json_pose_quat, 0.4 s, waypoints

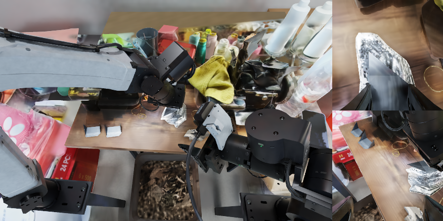R 144 -64 141, 43 76 -49, 87 -49 0, 71. L 297 -13 63, 38 -23 -89, -22 -96 16, 37. Camera -14 -29 515, 51 7 -86, 7 -100 -4
{"right": {"position": [0.144, -0.064, 0.141], "rotation": [0.253, -0.745, -0.435, -0.438], "gripper": 0.071}, "left": {"position": [0.297, -0.013, 0.063], "rotation": [0.101, 0.969, -0.091, 0.207], "gripper": 0.037}}

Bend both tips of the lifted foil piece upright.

{"right": {"position": [0.147, -0.059, 0.137], "rotation": [0.259, -0.739, -0.432, -0.447], "gripper": 0.072}, "left": {"position": [0.252, 0.017, 0.105], "rotation": [0.249, 0.943, -0.143, 0.169], "gripper": 0.033}}
